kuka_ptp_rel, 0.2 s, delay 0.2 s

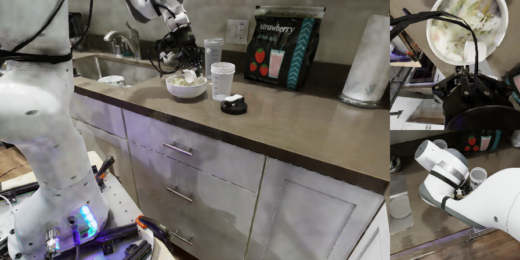R joints -21 12 53 -113 -40 100 131, 520 134 106, 5 -55 -83, 99 11 -1, 3. Camera -23 -498 352, 55 66 -51, 77 -64 0

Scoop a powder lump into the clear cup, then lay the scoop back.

PTP_REL {A1 -0.25, A2 -4.38, A3 -0.89, A4 -4.23, A5 1.14, A6 7.29, A7 -6.08}
GRIP(0.0)
